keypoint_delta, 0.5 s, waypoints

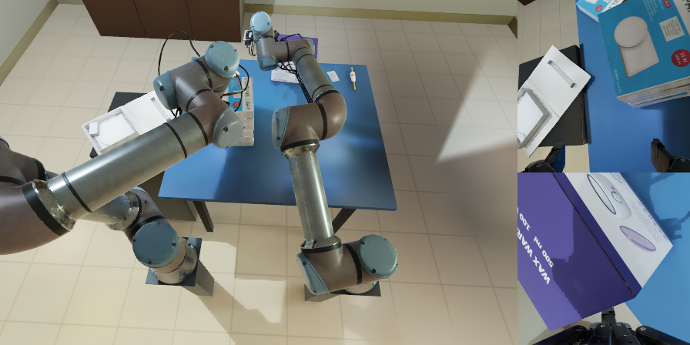R 70 842 1149, 16 78 61, -65 55 -53, 0. L -175 682 613, -34 89 30, 91 39 -14, 88. Camera 986, 2 87 49, 100 -2 0

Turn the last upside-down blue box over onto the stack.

R512498498499499501499499501 L499499500496499500505503499
